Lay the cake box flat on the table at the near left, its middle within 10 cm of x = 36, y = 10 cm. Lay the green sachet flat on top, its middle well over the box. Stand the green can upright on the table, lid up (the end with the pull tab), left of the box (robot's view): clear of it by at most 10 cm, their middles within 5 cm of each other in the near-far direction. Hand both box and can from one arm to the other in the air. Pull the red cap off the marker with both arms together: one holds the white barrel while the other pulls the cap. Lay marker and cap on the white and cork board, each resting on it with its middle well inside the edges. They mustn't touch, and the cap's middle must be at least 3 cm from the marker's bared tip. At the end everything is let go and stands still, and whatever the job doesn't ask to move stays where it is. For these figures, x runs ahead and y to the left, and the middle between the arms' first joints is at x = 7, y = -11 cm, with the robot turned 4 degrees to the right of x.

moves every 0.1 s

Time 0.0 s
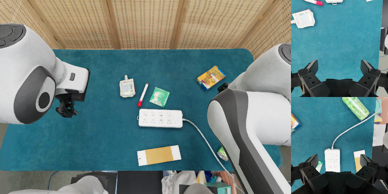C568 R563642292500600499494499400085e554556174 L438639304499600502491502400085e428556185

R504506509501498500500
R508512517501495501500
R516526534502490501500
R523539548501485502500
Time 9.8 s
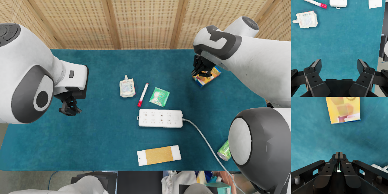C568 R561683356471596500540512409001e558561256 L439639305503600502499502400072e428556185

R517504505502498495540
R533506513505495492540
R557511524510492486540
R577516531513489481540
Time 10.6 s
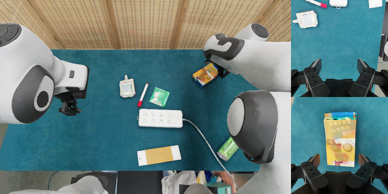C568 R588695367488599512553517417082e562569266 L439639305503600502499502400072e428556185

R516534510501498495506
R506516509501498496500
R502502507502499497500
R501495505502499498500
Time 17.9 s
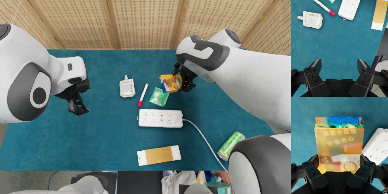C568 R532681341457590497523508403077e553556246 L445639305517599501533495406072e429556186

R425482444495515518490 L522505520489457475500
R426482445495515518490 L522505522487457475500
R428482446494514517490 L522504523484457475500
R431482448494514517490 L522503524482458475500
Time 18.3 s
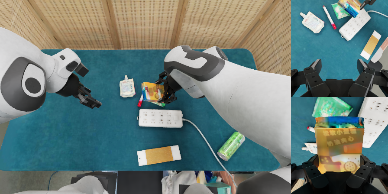C568 R509679327441581497511504401077e551552238 L452641307538592499567472431072e430553191

R444483456494512514490 L522504524480459476500
R456485463495510511490 L522504524478460476500
R470487473497508508490 L526508524476461476500
R478488480498507507490 L529511524474463476500
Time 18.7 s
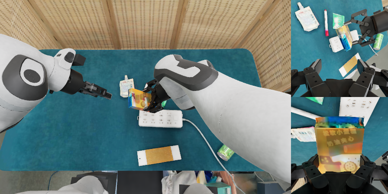C568 R495677317433574497504499400077e549551233 L461642311558581498578444472072e430551199

R488489487499506505490 L534521521479471480500
R493490491500505503490 L538531519484479485500
R496490493501504502490 L539537516492487491500
R497490494501504502490 L538539512496492495500
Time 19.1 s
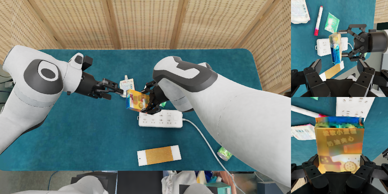C568 R493677316432573497503498400077e549551233 L472650314569573497573431497072e430549209

R497490494501504502490 L535537509499495497500
R497491494501504502490 L531534509500496498500
R497491494501504502490 L526531509502497498500
R497491493501504502490 L523529510503498498500
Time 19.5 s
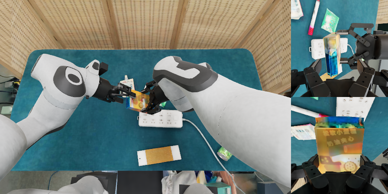C568 R493676316431573497502498400077e549551233 L482659313569572496572431500072e431548217

R497491493501504502490 L514522510503498498500
R497491493501504502490 L506515510503498498500
R497491494501504502490 L500508510503497498500
R497491494501503502490 L498503511504497498500
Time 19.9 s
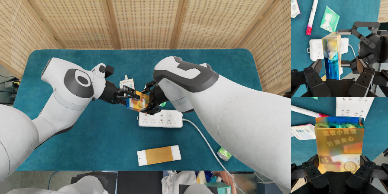C568 R493676316431572498501498400077e549551232 L485663313569572495572431500072e432548220

R498492494 L498502511504497498500
R498493495 L498502511504497498500
R498494495 L499502511504497498500
R498494496 L499502511504497498500
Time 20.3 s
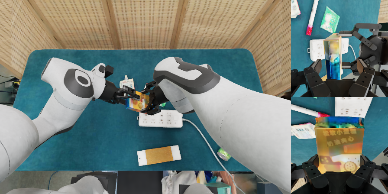C568 R493675316431572498501499400077e550550231 L485663313569572496572431500072e432548220

R498495496 L499502511503497498500
R499496497 L499502510503497498500
R499496498 L499502510503497498500
R499497498 L499502510503497498500
R499497498 L499502510503497498500
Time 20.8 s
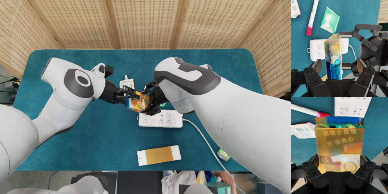C568 R493675315430572499501499400077e550550230 L485663313569572496572431500072e432548220

R499497498 L499502510503497498500
R499497498 L498503509503498499500
R499497498 L498503506
R499497498 L499503503
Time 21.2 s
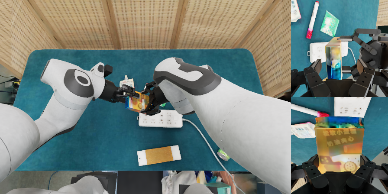C568 R493675315430572499500499400077e550550230 L485664315570572499572430500072e432548221

R499497498 L499501502
R500498499 L500501502
L500501502
L499501502
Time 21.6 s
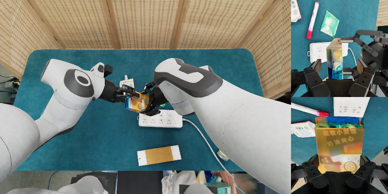C568 R492674314430571500500499400077e550550229 L485664315570572499572430500072e432548221

L499501502
L499501502
L499501502
L499501502
L500501502500500499460
L500501502500500499460
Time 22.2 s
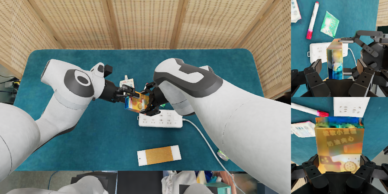C568 R492674314430571500500499400077e550550229 L485664315570571499571430500064e432548221

L499500501500500500460
L499500501500500500460
L499499502500500500460
L501498501500500499469
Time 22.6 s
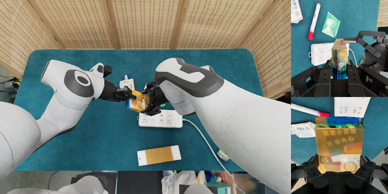C568 R493674315430572500499499400077e550550229 L484665316570572500572430500021e432548222

R498501499 L502496500500501499478
R498501499 L502497499500501499479
R498501499 L502497499500501499479
R498501499 L502497499500501499479
R498501499 L502497499
R498501499 L502497499
R498501499 L502497499
R498501499 L502497499
R498501499499500500514 L502497499
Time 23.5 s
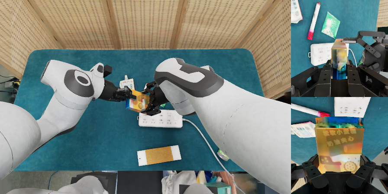C568 R493674315430572500499499400077e550550229 L484665316570572500572430500021e432548222

R498501499499500500508 L502497499
R498501499499500500508 L502497499
R498501500 L502497500
L500498500
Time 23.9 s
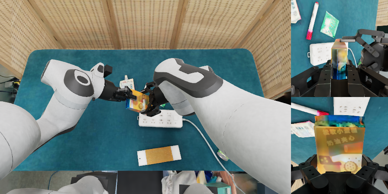C568 R492674314430571500499499400085e550550229 L485664316570571499571430499020e432548222

hold
hold
R501501501
R501501501
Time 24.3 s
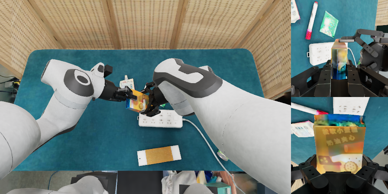C568 R492674314430571500499499400085e550550229 L485664315571571499571429499020e432548222

R501501502
R502501502
R512490502
R523480502
R530476511506494495500 L487504497
R537474519512488489500 L475509493500498500490
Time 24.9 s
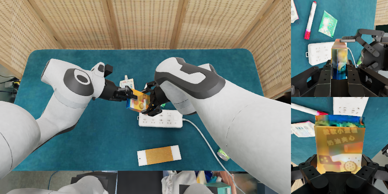C568 R494672314432573498503500400085e551549228 L485663316571570499570429499020e432548222

R531484531518480483500 L452519486500498499490
R525495542522475480500 L431528477500499498490
R519507548523471478500 L417535468500500498490
R510518549522467476500 L417534465500502497490
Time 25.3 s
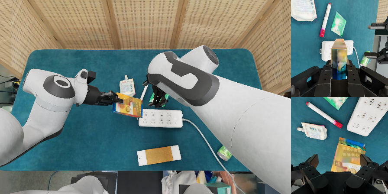C568 R500669323448585498529516406085e550550228 L467669312574568502568426501020e430548223

R504528550520464475500 L422533466500502497490
R499532552518463475500 L427534468500503497490
R498534553515461476500 L439538472499504498490
R498533554512460476500 L450542476498504498490
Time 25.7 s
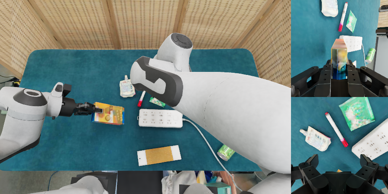C568 R499677334473596498565517426085e545554240 L445677305576565504565424501020e426548227

R499537555510460476500 L467544483498505499490
R500540556508460476500 L478544489498505500490
R502553548505467481500 L486541494498506500490
R504564539502475485500 L489540497498505501490
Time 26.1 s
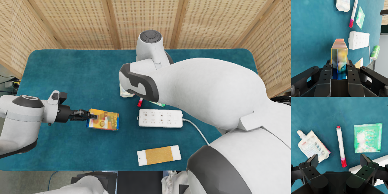C568 R497689345494600499589505455085e538562253 L438688301577564502564423500020e423550239

R508561528501484490500 L487536499499503501535
R509552523501490494500 L484533500499502501535
R509531519502494497500 L482531500500501500535
R509512518503495498500 L481530500500500500527
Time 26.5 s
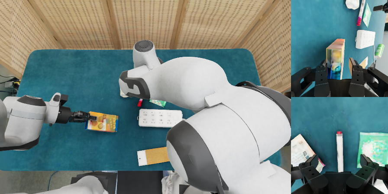C568 R497705347499600496593499462085e533570263 L434695302577564500564423500045e421553249

R508499517504496498500 L482530500501500500515
R508494516504496498500 L484530499
R508494514504496498500 L484529499
R509496513503496498500 L483527499
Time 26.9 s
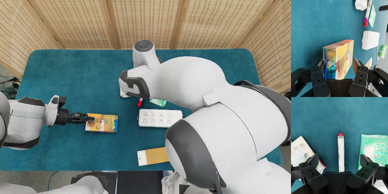C568 R497705348499600497593500462085e533571264 L430702302577564501564423500055e418557256

R509496512503497498500 L478522499
R509496512503497498500 L473516498
R509496512503497498500 L469511498
R509496512503497498500 L466507496
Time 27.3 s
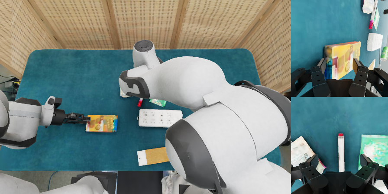C568 R497705348499600497593499463085e533571264 L423705303577564503564423501055e415559260

R509496512503497498500 L472492494499504500500
R508497510502497498500 L479477491498505501500
R505498506502498499500 L485455492502508502500
R502500503 L488435493506510504500
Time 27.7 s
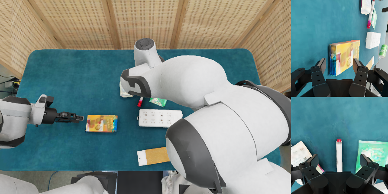C568 R499704351501600499593499464085e533571264 L416699303577563501563423497055e414558257

L491432495516517507500
L493437495525523510500
L498454492530529512500
L502469488531533512500
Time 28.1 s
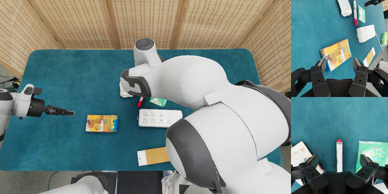C568 R499704351501600499593499464085e533571264 L412680306573569502565432465055e418551240

L504483488531535513500
L504491490531537514500
L504495492530538515500
L503495494529539515500
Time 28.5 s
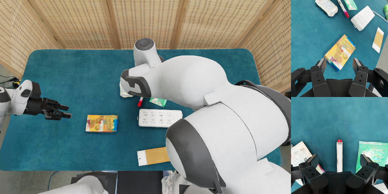C568 R499704351501600499594499465085e533571264 L412676306566575501551457426055e421549230

L503494494528540515500
L502493495528540515500
L502494494525537513500
L502495494522535512500
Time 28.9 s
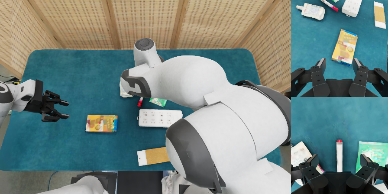C568 R499704351501600499594499465085e533571264 L412673307557582501522485404055e423548224

L502497493517528510500
L502499493513522509500
L503501493508514507500
L503502492504509506500
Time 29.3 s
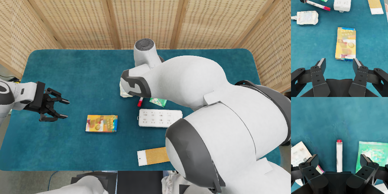C568 R499705351501600499594499465085e533571264 L412671307553584501505498400055e424548221

L502503492502506505500
L502504493502505505500
L501504493502505504500
L502504493501504504500
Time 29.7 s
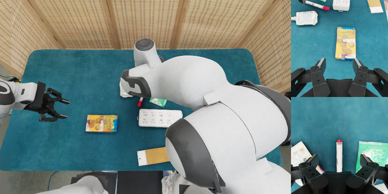C568 R499705351501600499594499465085e533571264 L412671307553585501503499400055e424548220

L502504493501504504500
L502504493501504504500
L502504493501504504500
L502504493501504504500
L502504493501504504500
L502504492501504504500
L502502493501503503500
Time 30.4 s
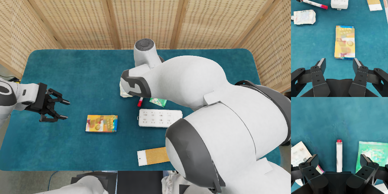C568 R499705351501600499594499465085e533571264 L412672306551586500501499400055e424548220

L502501495
L500500497
L499500498
L499500498
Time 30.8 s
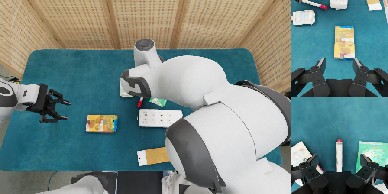C568 R499705351501600499594499465085e533571264 L413672306551586500500500400055e424548219

L499500498
L499500498
L499500498
L499500498
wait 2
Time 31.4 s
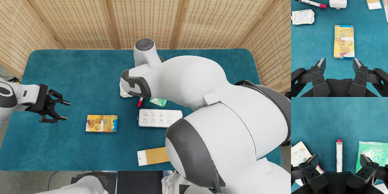C568 R499705351501600499594499465085e533571264 L412672306550587500499500400055e424548218

hold
hold
hold
hold
hold
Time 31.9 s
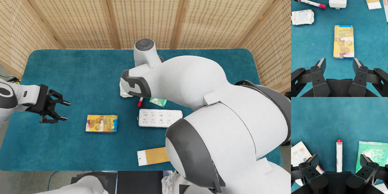C568 R499705351501600499594499465085e533571264 L413672305550587500499500400055e424548218

R500499499500500500460
R500499499500500500460
R500499500500500500460
R500499500500500500475
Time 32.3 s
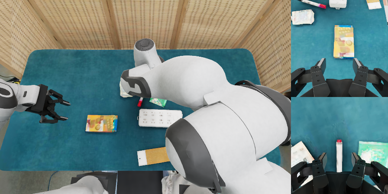C568 R499705351501600499594499465047e533571264 L412672305550587500499500400055e424548218

R500499500500500500491
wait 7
R500505498
R499510496
R499513495
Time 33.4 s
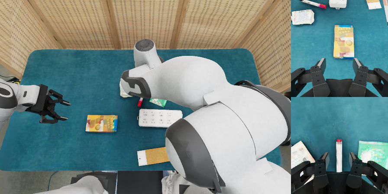C568 R499705351501600500594499465042e533571264 L412672305550587500499500400055e424548218

R499515496
R499516498
R499516501
R499518502
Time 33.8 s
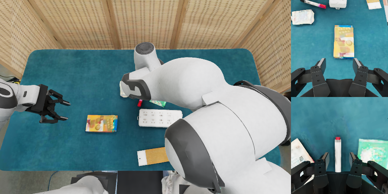C568 R499707349501600500594499465042e533571264 L412672305550587500499500400055e424548218

R499519503
R498518503
R498515503
R498512504
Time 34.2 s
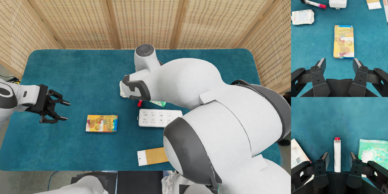C568 R499710349501600499594499465042e533573265 L412672305550587500499500400055e424548218

R498510504
R498509504
R498509504
R498509504
R498509504
R498508504
R498506504
